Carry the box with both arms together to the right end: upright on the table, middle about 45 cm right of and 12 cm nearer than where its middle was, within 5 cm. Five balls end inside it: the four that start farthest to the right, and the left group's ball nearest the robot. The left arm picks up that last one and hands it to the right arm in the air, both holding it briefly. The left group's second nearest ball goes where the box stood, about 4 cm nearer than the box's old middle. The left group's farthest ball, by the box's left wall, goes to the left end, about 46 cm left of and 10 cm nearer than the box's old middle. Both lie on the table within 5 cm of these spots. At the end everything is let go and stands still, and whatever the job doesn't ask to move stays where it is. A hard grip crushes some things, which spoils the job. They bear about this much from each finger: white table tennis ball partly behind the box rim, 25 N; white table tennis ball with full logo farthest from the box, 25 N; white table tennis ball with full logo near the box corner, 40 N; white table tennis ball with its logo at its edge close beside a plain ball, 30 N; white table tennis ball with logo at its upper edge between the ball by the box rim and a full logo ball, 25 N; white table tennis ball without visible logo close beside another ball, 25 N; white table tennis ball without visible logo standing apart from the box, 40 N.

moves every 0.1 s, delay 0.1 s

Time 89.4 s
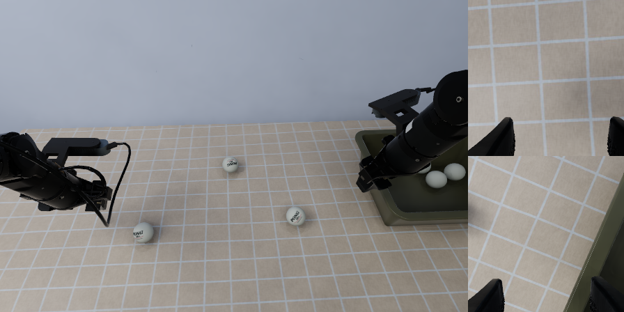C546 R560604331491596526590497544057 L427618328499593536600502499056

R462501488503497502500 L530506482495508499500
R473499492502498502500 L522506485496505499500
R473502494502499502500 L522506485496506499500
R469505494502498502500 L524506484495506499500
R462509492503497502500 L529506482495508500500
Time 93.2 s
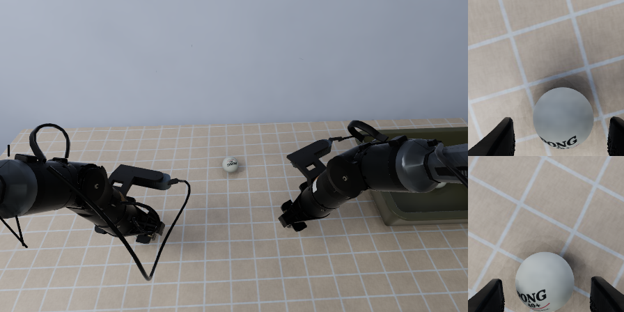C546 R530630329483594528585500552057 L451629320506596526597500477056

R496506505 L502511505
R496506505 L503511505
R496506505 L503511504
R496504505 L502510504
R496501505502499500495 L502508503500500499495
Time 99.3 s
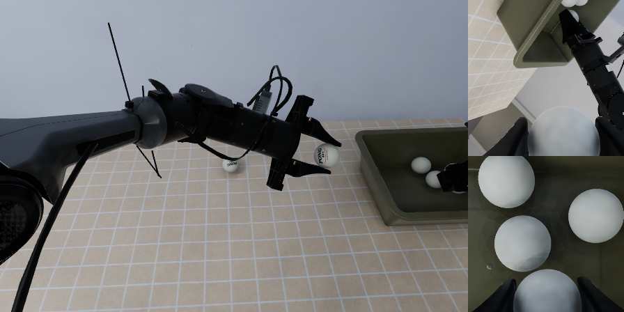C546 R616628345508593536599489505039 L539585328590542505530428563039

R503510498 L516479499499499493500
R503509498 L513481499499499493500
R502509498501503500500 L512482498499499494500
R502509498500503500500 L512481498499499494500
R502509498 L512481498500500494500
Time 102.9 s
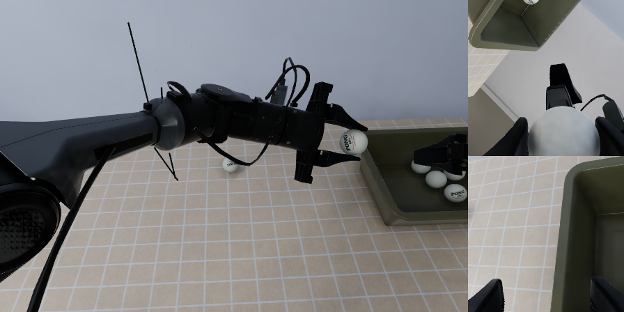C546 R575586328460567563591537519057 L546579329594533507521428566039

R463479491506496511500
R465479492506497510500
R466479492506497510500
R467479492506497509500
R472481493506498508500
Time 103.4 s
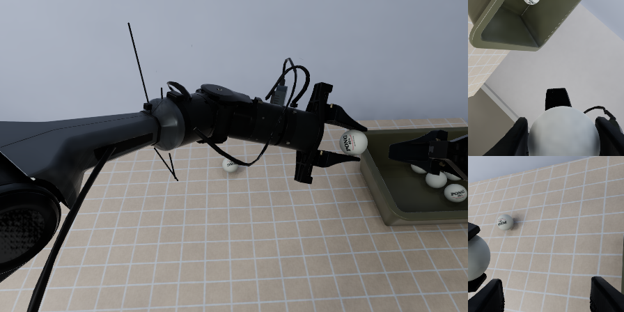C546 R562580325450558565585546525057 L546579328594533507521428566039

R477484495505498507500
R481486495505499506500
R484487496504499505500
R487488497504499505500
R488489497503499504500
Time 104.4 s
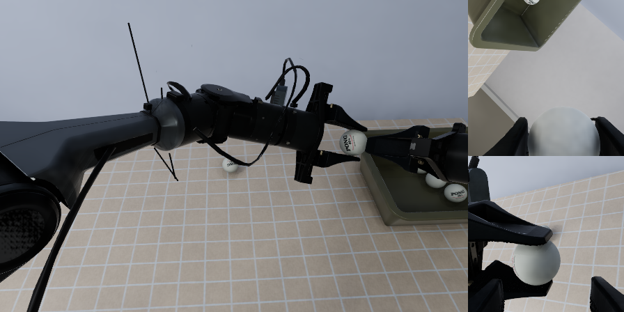C546 R551575322443548567580552530057 L546579328594533507521428566039

R496493499
R497494499
R497494499
R497494499
R497494499
R497495499
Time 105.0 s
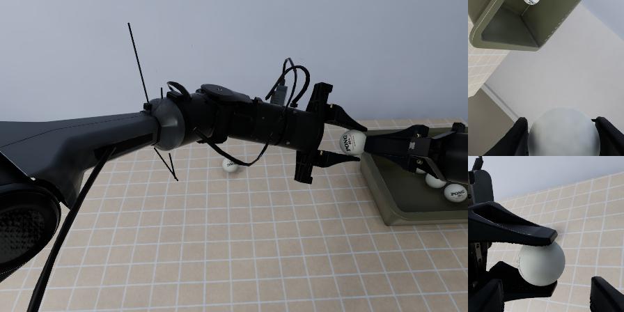C546 R550574322443547567579553530057 L546579328594533507521428566039

R498496499
R499497500
R499498500
hold
hold
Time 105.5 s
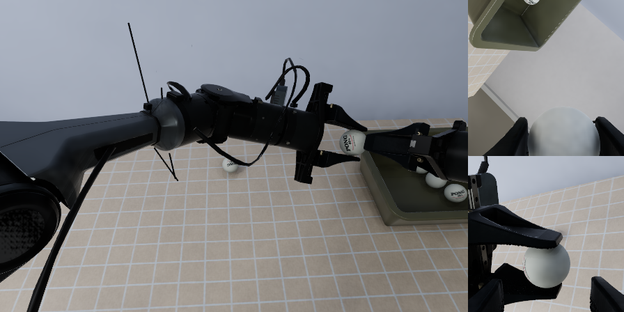C546 R550573322443546568579553531057 L546579328594533507521428566039

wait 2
R495504507
R490508513
R492508513
R494509514
R494510513
R493510513
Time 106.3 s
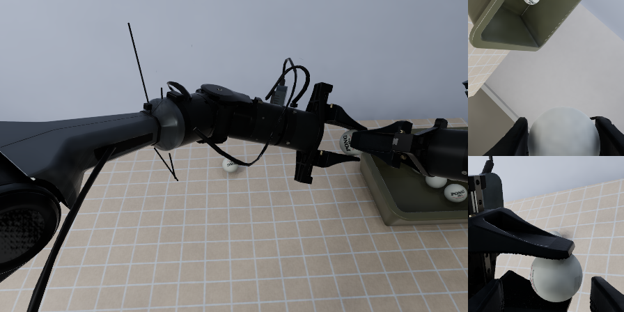C546 R545575325441545567578552533057 L546579328594533507521428566039

R495510512
R497508510
R497508509
R497508508
R497508509
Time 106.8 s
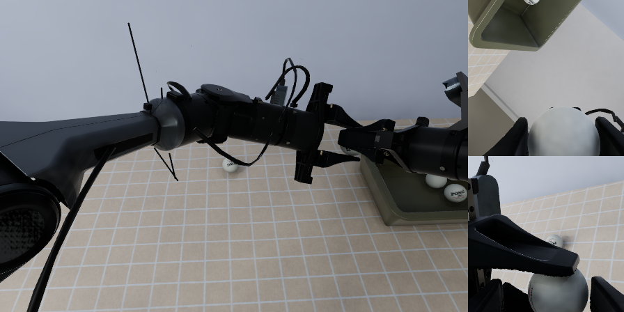C546 R543577328441545567578553533057 L546579328594533507521428566039

R497508509
R498507507499501500495
R500506504499501500495
R501505503499501500492
R501506502499501500492
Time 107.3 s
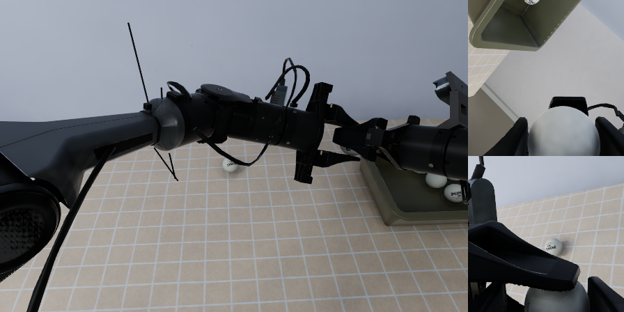C546 R542577330442545568579552532050 L546579328594533507521428566039

R501506501498500500492
R500506500498500500492
R499505499498500500492
R499504499498499500492
R498503498498499500492
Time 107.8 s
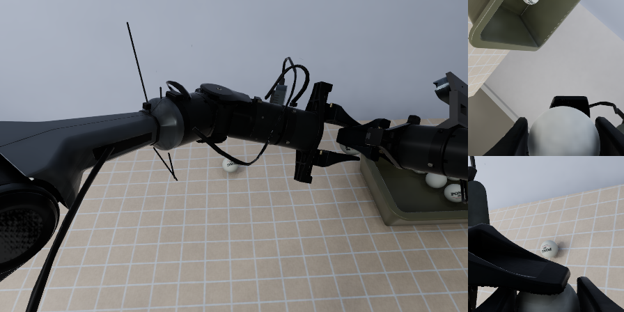C546 R543578331443545569580552531039 L546579329594533507521428566039

R498503498499499500495
R499502499499499500495
R499501499500499500506
R499501499
R499501499
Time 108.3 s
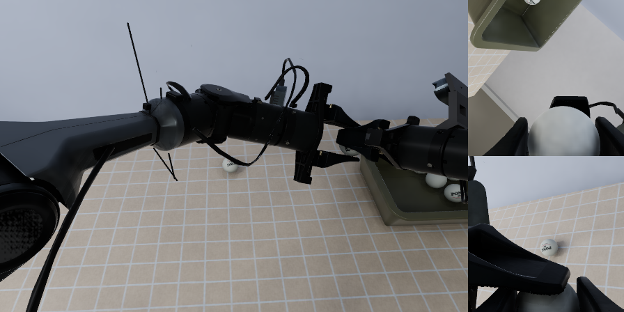C546 R543578331443546568579552531038 L546579328594534507521428567039

hold
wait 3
L500499500500500500523
L500498500500500500523
L500499500500500500514
R503498502 L499499502
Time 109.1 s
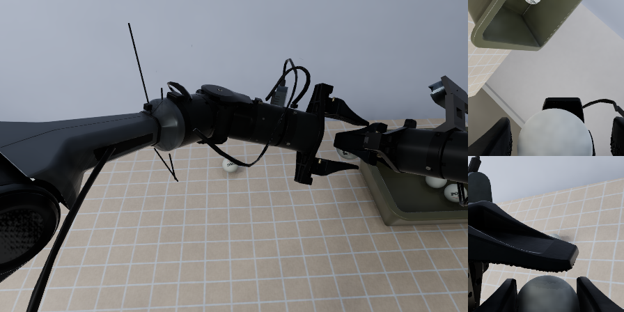C546 R542579330441546566578553533039 L546579328594534507521428566061

R504498503 L499499502
R504498503 L499499502
R503499503 L499500502
R512505505498504497500 L494499501
R520512507496505495500 L490498501
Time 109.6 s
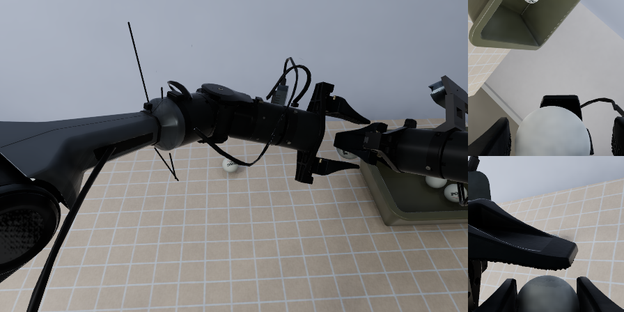C546 R542579330442546567579553532039 L546579328594534507521428566061

R528519509493506493500 L486497500
R536524511492507491500 L482496499
R538525512491507490500 L480496499
R539526512491507490500 L478496498
R539526512491507490500 L476496498
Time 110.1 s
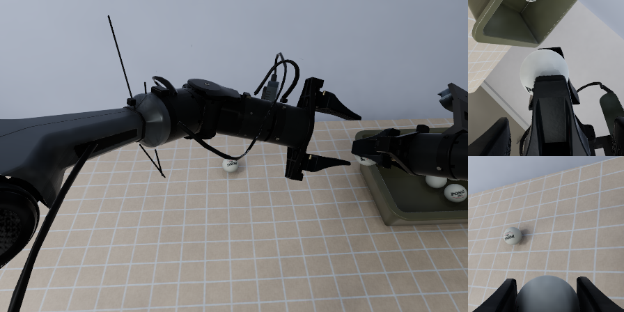C546 R555588334454559566587546519039 L541576328594533507521428566061

R539526512491507490500 L475495498
R529518509493505493500 L481497498
R530518509493505493500 L480497498
R534520510493506492500 L478497498
R539524511491507490500 L474496498
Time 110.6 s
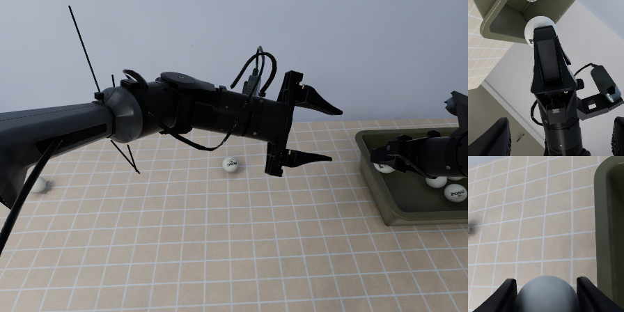C546 R566597337464571561592539509039 L533573327594533507520428566061

R531519509493506492500 L480497498
R532519509494506492500 L481497498
R534521510493507491500 L479497497
R539525512492508490500 L476496497
R532518509494506492500 L481497498
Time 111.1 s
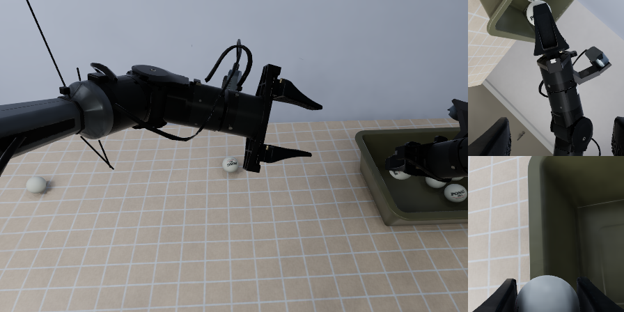C546 R578607341477581555596528498039 L525570327594533507520428566061

R532519509494506492500 L483498498
R533522510494506491500 L484498497
R538527511492508490500 L482498497
R531520508494506492500 L486499498
R529521508495506492500 L488500498
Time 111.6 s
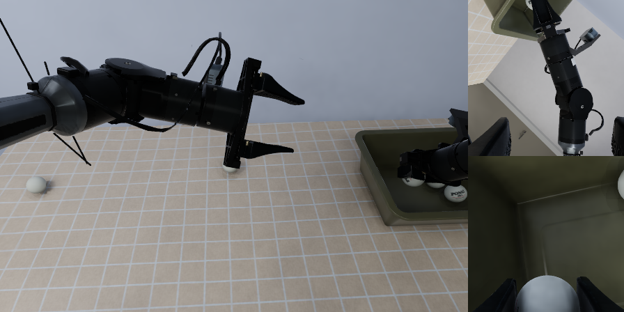C546 R588616343489587548598518490039 L519568327594533507521427565061

R527522508495506492500 L490501498
R527523509495506492500 L490501498
R524519507496506493500 L492501498
R519516506497505494500 L494502498
R515513505498504494500 L496503498
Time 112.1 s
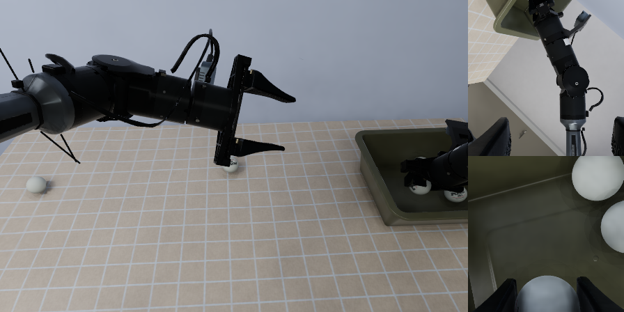C546 R597626345500592540598508482039 L516567327594533507521427565061

R512512505498503495500 L496503499
R509509505499502496500 L497503499
R507506505500501497500 L497503499
R504505505500501497500 L498502499
R503506505500501497500
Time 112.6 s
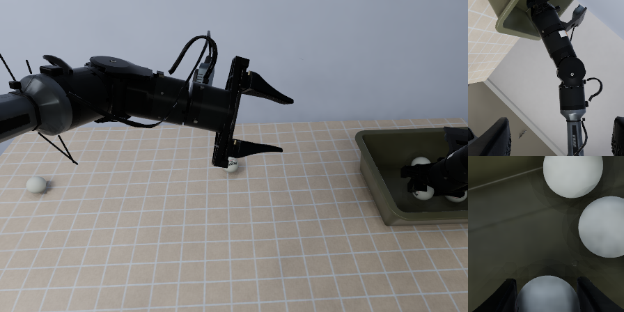C546 R600630345505593537598503478039 L516568326594533507521428566061

R503507505499502497500
R503507504499501497500
R503503504500501498519
R502502503501500499519
R502501503501500499511
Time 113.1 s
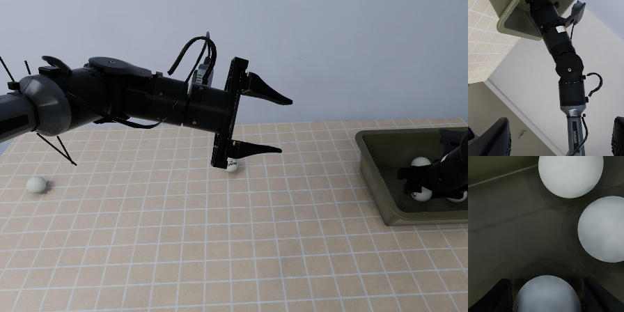C546 R600633346508593535597501476056 L516568326594533507521428566061

R502499503
R502500502
R502500502
R502500502
hold
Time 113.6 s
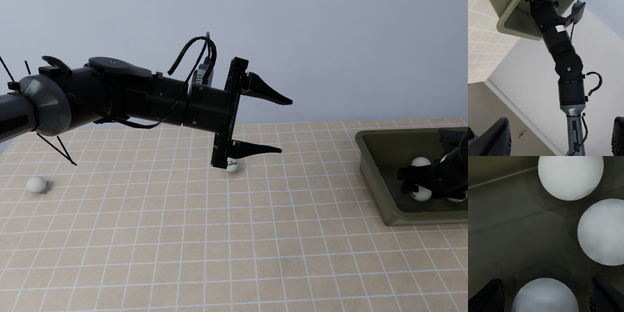C546 R600633346508593535597500477056 L516568326594533507521428566061

hold
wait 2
R500491500
R500483499
R500467497
R500453495
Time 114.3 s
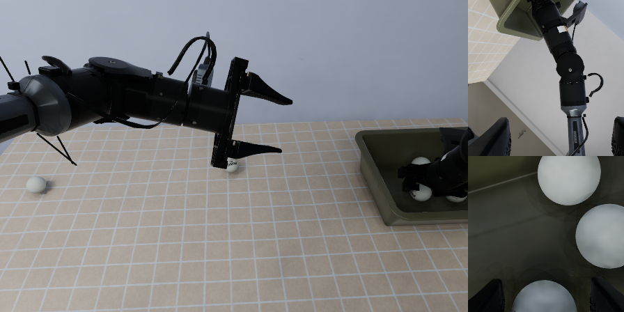C546 R601629347509593536597500477056 L516568326594533507521428566061

R502443496
R505440497
R510442499
R513445501
R512456501
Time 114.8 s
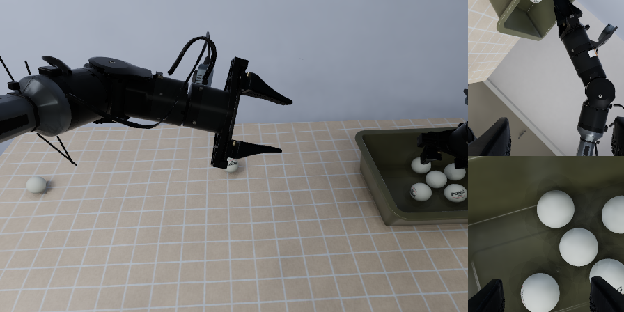C546 R603609349510592537597499477056 L516568326594533507521428566061

R509466500
R505480497
R502490496
R500496495
R499497496
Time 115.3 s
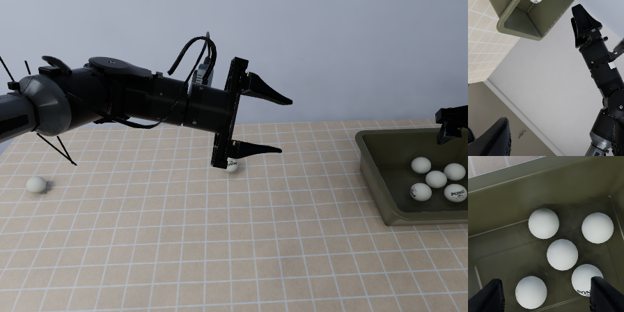C546 R606599350510593536597499477056 L516568326594533507521428566061

R500497496
R500497496
R500497497
R500497498
hold
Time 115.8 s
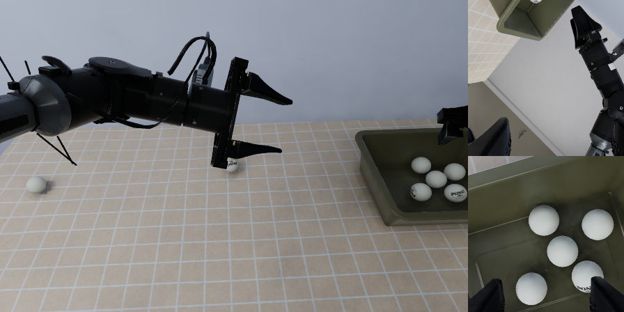C546 R606599349509593535597500477056 L516568326594533507521428566061

hold
hold
hold
hold
hold
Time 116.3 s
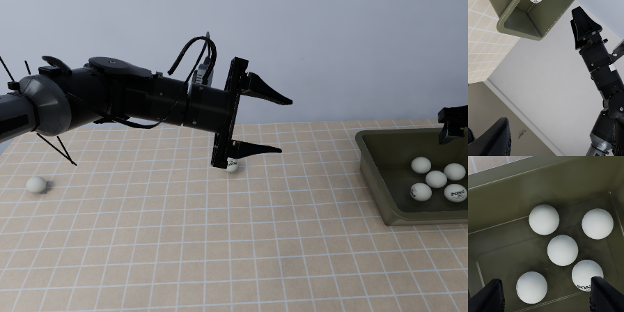C546 R606598349509593535597500477056 L516568326594533507521428566061

hold
hold
hold
hold
hold
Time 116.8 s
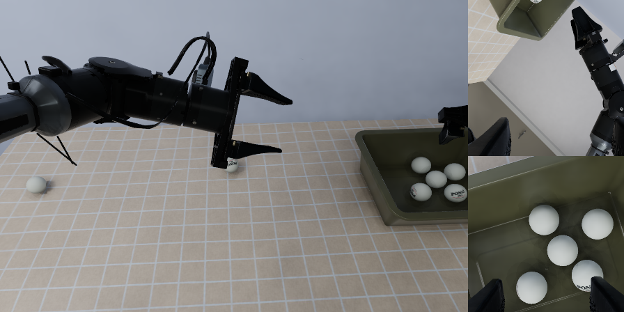C546 R606598349509593536597500477056 L516568326594533507521428566061

hold
hold
hold
hold
hold
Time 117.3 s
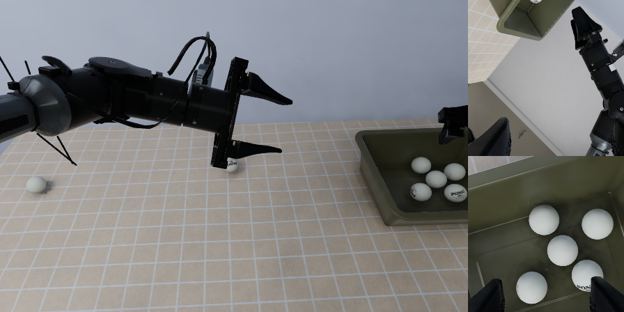C546 R606598349509593536597500477056 L516568326594533507521428566061

done
